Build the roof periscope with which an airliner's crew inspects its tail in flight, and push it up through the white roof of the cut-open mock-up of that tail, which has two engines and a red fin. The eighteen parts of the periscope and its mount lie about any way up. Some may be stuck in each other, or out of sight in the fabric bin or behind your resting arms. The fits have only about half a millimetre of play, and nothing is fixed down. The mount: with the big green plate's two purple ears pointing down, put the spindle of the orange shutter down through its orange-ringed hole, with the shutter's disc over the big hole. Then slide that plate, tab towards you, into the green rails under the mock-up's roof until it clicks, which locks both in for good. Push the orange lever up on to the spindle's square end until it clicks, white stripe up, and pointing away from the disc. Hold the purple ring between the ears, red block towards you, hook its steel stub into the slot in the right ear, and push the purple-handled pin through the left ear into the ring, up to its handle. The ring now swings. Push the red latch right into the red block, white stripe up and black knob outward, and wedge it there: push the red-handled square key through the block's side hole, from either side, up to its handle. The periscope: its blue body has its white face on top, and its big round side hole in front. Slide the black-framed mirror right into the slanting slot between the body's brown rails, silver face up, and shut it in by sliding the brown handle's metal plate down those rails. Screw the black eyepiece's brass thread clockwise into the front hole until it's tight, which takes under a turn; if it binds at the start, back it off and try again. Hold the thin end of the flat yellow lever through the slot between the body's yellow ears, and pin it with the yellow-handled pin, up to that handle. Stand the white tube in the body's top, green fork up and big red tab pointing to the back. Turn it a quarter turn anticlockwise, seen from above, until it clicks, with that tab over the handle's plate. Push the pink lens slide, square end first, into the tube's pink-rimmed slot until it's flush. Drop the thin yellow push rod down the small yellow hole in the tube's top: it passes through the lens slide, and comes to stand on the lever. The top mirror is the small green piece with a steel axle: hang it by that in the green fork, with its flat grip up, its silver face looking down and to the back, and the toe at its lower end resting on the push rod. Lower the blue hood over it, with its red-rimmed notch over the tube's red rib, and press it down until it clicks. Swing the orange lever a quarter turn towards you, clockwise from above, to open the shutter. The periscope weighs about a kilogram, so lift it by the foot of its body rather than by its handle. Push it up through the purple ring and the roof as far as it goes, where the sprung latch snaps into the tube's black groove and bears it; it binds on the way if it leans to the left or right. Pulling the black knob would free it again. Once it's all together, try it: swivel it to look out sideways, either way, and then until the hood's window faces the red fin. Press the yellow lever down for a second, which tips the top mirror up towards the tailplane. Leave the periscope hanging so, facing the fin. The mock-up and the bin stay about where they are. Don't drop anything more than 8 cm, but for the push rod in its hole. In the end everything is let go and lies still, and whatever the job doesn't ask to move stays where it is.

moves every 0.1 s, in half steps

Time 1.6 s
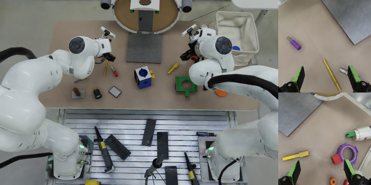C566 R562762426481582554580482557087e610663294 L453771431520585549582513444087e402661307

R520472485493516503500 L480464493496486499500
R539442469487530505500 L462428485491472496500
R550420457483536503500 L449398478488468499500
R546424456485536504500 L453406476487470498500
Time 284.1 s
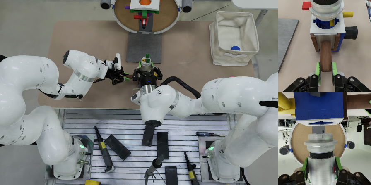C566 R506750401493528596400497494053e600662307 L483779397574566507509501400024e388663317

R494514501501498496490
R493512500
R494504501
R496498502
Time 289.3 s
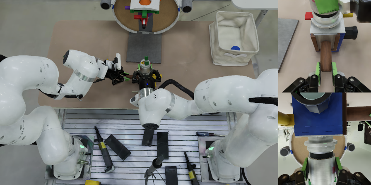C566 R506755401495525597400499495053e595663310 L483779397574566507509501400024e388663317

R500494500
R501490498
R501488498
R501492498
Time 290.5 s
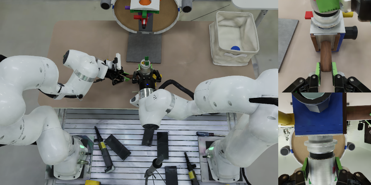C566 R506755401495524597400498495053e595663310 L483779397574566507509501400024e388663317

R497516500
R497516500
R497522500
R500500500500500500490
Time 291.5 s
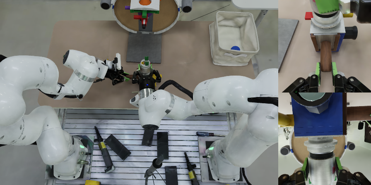C566 R506755401495523597400498495053e595663310 L483779397574566507509501400024e388663317

R499490502
R497488500
R498494499
hold
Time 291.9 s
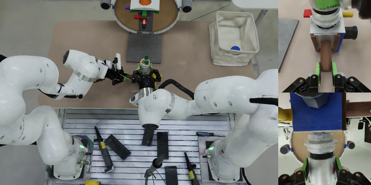C566 R505753401495523597400498495053e595663310 L483779397574566507509501400024e388663317

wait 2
R500504500
R500508500
R500510500
R499510502
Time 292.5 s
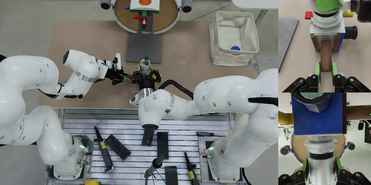C566 R506755401495524597400499495053e595663310 L483779397574566507509501400024e388663317

R499510502
R499514502
R499516502
R500500500
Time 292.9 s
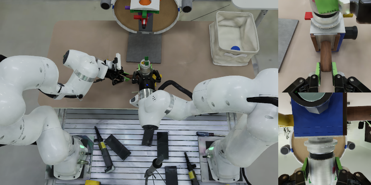C566 R506755401495522597400499495053e594663310 L483779397574566507509501400024e388663317

R500500500500500500490
hold
hold
hold
R500498500502498501490
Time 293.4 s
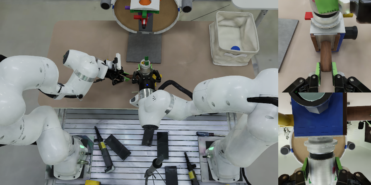C566 R506755401495522597400498495053e594663310 L483779397574566507509501400024e388663317

R500494497502494501490
R500496497
hold
R499504502
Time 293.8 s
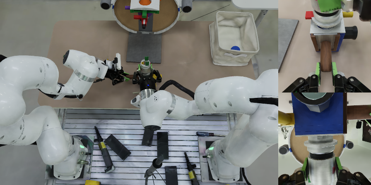C566 R506754401493522597400498493053e595663309 L483779397574566507509501400024e388663317

R499506502
R499512502
R499518502
R500516500
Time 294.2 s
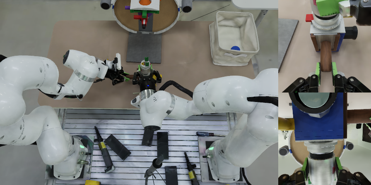C566 R506757401493522597400498493053e594663310 L483779397574566507509501400024e388663317

R499512502
R499508502
R499510502
R498508499
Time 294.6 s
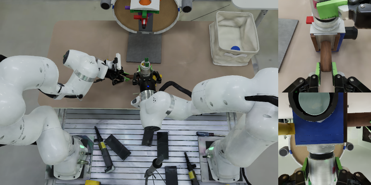C566 R506758401493521597400498493053e593663311 L483779397574566507509501400024e388663317

R498508499
R500508500
R500508500
R500508500
R500500500
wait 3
R500500500500500500515
R500500500500500500515
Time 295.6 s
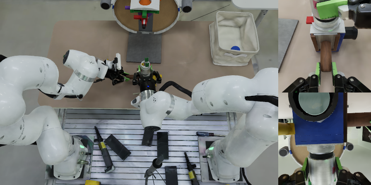C566 R506758401492521597400498493053e593663311 L483779397574566507509501400024e388663317

R500500500500500500515
R500500500500500500509
hold
hold
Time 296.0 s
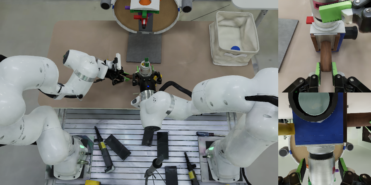C566 R506758401492522597400498493067e594663311 L483779397574566507509501400024e388663317

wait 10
R502494477
R504490453
R506476440498506503506
R509468450494512508507
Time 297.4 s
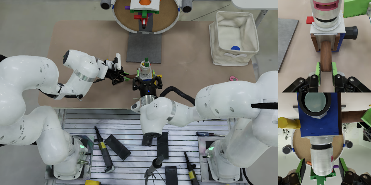C566 R506755393494522597400496495071e597663307 L483779397574566507509501400024e388663317

R503456478485522514505
R502450494482526519500
R498446506479528519500
R501452506479528519500
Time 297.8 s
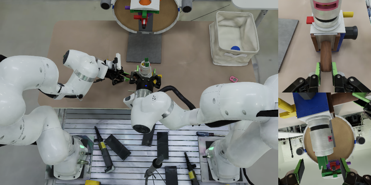C566 R507744391508535593403482515074e601662305 L483779397574566507509501400024e388663317

R501456506479528519500
R499456504481528520500
R500464503481528520500
R499468504479528519500
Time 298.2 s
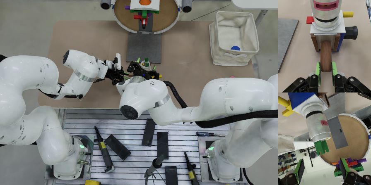C566 R507736392520550585412471538074e601662305 L483779397574566507509501400024e388663317

R497472505479528519500
R498476506479528519500
R498480503479526519500
R498482503481526520500
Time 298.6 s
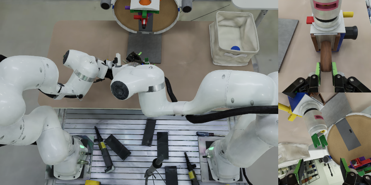C566 R507731393527565571427466559074e599662308 L483779397574566507509501400024e388663317

R497484505481528520500
R497488505481528520500
R497490505479528519500
R497490505479528522500
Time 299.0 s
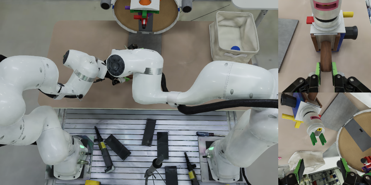C566 R507728394529578555446465577074e596663310 L483779397574566507509501400024e388663317

R497494505479528522500
R497498505481526520500
R498502503479528519500
R495504504481528520500
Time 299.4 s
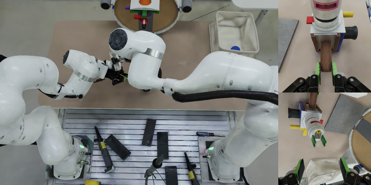C566 R507728395525589538469470590074e594663314 L483779397574566507509501400024e388663317

R495508507479528522500
R495512504479526522500
R495516504479526522500
R494520505481526520500
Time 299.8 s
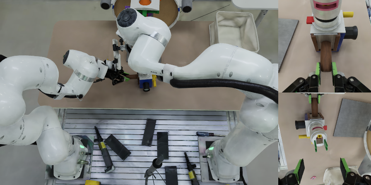C566 R507730396517597520492481598074e594664316 L483779397574566507509501400024e388663317

R494524505482524519500
R495520507486522517500
R496516502488518514500
R497514500489514512500
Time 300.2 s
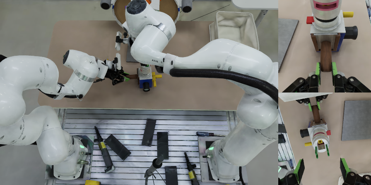C566 R506734397508599508508491599074e594664318 L483779397574566507509501400024e388663317

R497516500489514512500
R498516503488516514500
R496514502490514510500
R499506502495506507500
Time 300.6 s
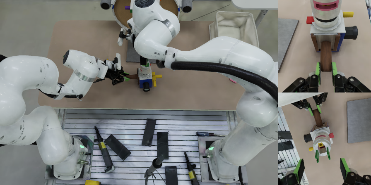C566 R506736398501600500518499598074e595664319 L483779397574566507509501400024e388663317

hold
hold
hold
hold
R498522499
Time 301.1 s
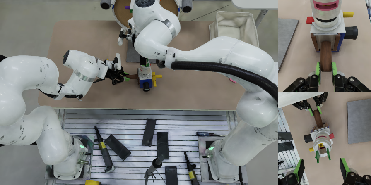C566 R506737398500600500518500598074e595664319 L483779397574566507509501400024e388663317

R498546499
R499556502
R498546503
R499530502
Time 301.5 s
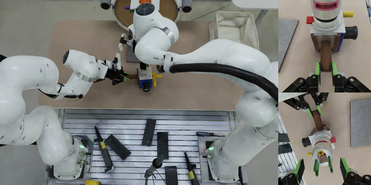C566 R506746397500600500518500598074e594664319 L483779397574566507509501400024e388663317

R499526502
R499522502
R499520502
R499516502
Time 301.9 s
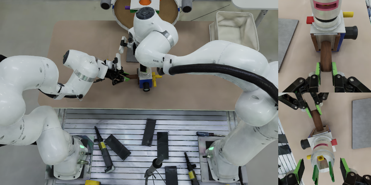C566 R506751397500600500518500598074e594664320 L483779397574566507509501400024e388663317

R499510502
R499510502
R500512503
R500516503
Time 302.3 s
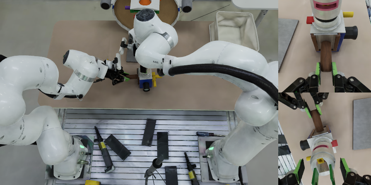C566 R506753397500600500518500598074e594664320 L483779397574566507509501400024e388663317

R498510503
R499504502
hold
hold
hold
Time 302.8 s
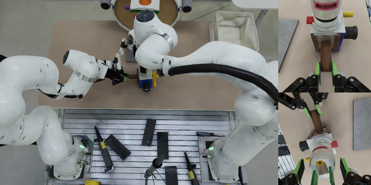C566 R506754398500600500518500598074e593665320 L483779397574566507509501400024e388663317

R499500502502502501460
R499500502502502501460
R500500500500500500460
R501500498500500500460
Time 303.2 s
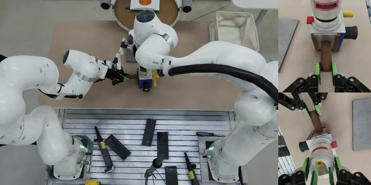C566 R506754398499600501519499598053e593665320 L483779397574566507509501400024e388663317

R500500500500500500460
R500500500500500500460
R500500500500500500460
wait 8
R500500500500478500490
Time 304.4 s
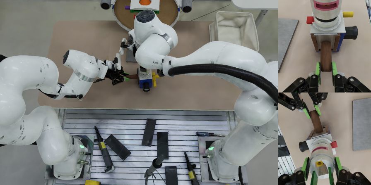C566 R506754398499600501515499599053e593665320 L483779397574566507509501400024e388663317

R500500500500456500490
R500500500500450500490
R500500500500450500490
R500500500501450498490
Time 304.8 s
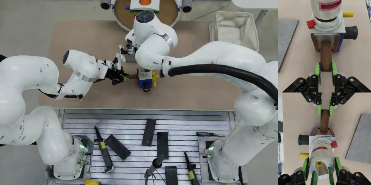C566 R506754398499600501484499599053e593665320 L483779397574566507509501400024e388663317

R500500500501450498490
R500500500500450500490
R502500501500450500490
R502500501500450500490
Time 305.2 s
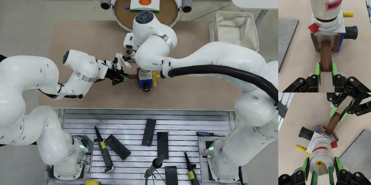C566 R506754398500600501449499586053e593664320 L483779397574566507509501400024e388663317

R502500501500450500490
R502500501500450500490
R500500500502450501490
R500500500502450501490
